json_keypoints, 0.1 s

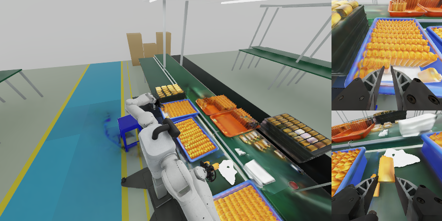R 360 -192 81, 80 3 -60, -8 -98 -17, 40. L 336 653 116, 70 -9 -71, -13 -99 0, 21. Camera -131 -337 1024, 34 67 -67, 89 -45 0
{"right": {"points": [264.8, -196.4, 153.4, 362.9, -162.7, 85.9, 357.9, -221.7, 76.0]}, "left": {"points": [251.9, 664.1, 200.9, 333.4, 632.4, 116.2, 338.8, 673.2, 116.1]}}

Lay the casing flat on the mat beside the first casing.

{"right": {"points": [266.5, -195.6, 152.0, 359.2, -181.3, 76.5, 357.4, -201.0, 73.2]}, "left": {"points": [254.3, 663.6, 198.2, 335.6, 631.3, 113.4, 341.2, 672.5, 113.3]}}
